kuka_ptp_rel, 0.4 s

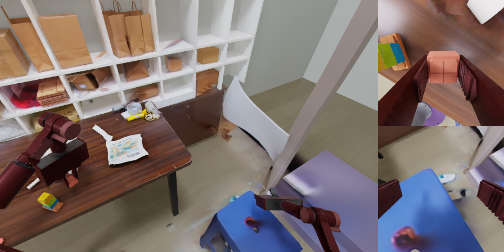R joints 118 -78 -86 -78 18 52 -7, 610 -390 -154, 61 2 -79, -1 -100 -4, 92. L joints 26 74 -59 -77 -28 120 -85, 577 461 52, -7 16 -98, 88 -46 -14, 31. Base. Camera 182 1 692, 75 -1 -66, -1 -100 1

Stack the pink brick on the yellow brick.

L: PTP_REL {A1 -1.99, A2 -6.55, A3 6.67, A4 -5.81, A5 -9.12, A6 0.97, A7 -10.63}
L: GRIP(25.3)
